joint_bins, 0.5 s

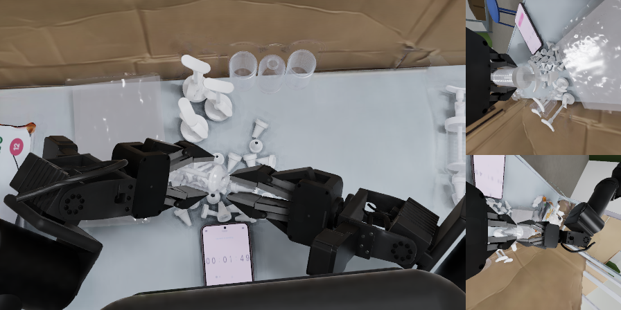R joints 20 -41 32 -116 18 -10 21, 259 -8 179, 38 87 -31, 84 -18 51, 21. L joints 14 34 -24 -124 149 -3 62, 284 49 158, 13 -71 -69, 88 -24 41, 41. Camera 162 13 920, 18 -1 -98, -8 -100 0

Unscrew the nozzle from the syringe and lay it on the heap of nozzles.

144 119 121 107 128 156 128 0 128 134 122 124 108 137 121 0
